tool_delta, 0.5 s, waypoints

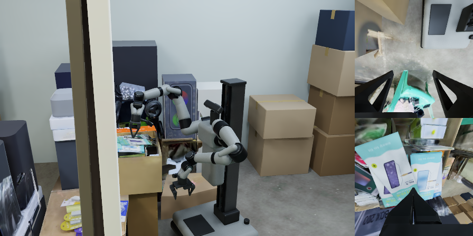R -270 761 1763, -15 96 -24, 12 -23 -97, 0. L 30 1062 1570, 1 100 2, 91 -1 40, 90. Base. Camera 1088, 0 34 94, 100 0 0

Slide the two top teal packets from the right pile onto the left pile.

R506521513507502497500 L500500500500500500499 B500500500
